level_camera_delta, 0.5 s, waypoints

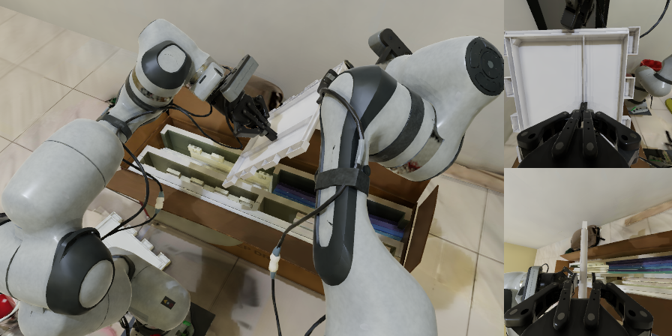R 158 526 528, -30 75 59, 74 57 -35, 36. L 47 650 551, 75 57 -33, -41 0 -91, 3. Camera 1282, 0 82 57, 100 0 0

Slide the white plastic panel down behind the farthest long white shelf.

R494509516502499500501 L499500500499499500497
